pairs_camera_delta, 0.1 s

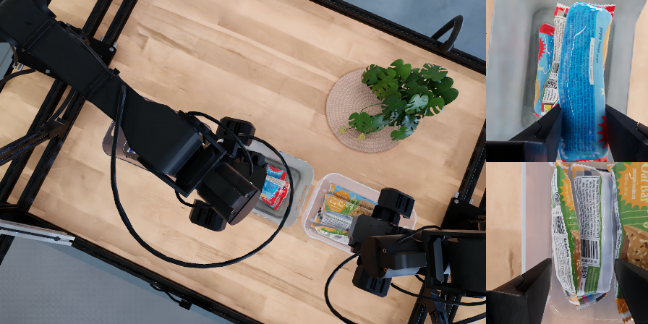R 239 148 630, -25 8 96, 37 -91 17, 45. L -12 32 590, 34 19 92, -30 95 -9, 28. Camera 697, 0 -10 -99

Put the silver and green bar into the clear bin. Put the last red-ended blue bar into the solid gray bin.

R: rotation rx=-0.1 ry=+0.0 rz=-0.2 grip=+1 | L: position x=+4 y=+12 z=+24 rotation rx=+0.4 ry=+0.3 rz=+6.1 grip=-28
